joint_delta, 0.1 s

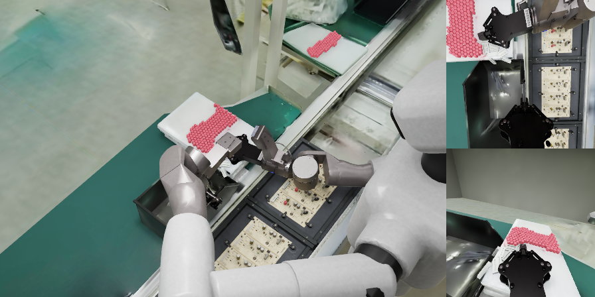R joints 3 10 -39 -93 2 9 -27, 522 -23 75, 97 20 -12, 21 -97 14, 0. L joints -108 49 122 -101 -46 34 -51, 410 155 101, 0 -30 -95, -100 0 0, 2. Camera -2 610 1165, 37 -46 -81, -77 -63 0

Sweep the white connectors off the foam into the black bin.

R507472482517486507483500 L500500500500500500500498
